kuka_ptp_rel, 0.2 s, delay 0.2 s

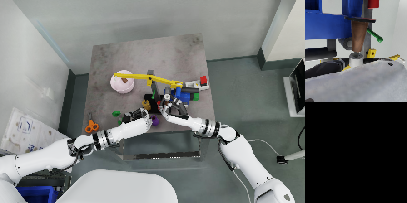R joints -49 -33 52 -77 137 35 -43, 518 -33 168, 88 47 3, -47 88 3, 22, tips -39 128 188, -45 169 207, -50 121 152, -70 125 143, -91 130 136. L joints -74 55 -85 -119 -106 2 -1, 464 65 133, 87 -17 -46, -21 -98 -3, 27, tips 22 97 202, 22 160 213, 33 118 159, 55 122 155, 77 127 151. Camera 123 -129 908, 44 18 -88, 9 -98 -15

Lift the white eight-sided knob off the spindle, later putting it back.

R: PTP_REL {A1 0.03, A2 -0.04, A3 0.05, A4 -0.18, A5 0.07, A6 -0.05, A7 0.17}
R: GRIP(0.0)
L: GRIP(32.3)
